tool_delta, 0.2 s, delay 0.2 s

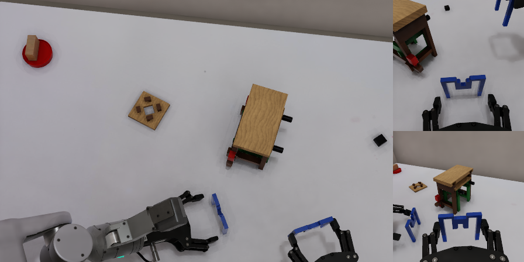R 191 864 133, -33 18 93, 94 0 33, 65. L 15 953 173, 82 50 28, 32 0 -95, 72. Camera 993, 0 94 34, 100 0 0

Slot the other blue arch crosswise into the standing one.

R502485510500500500459 L499480469491494523501
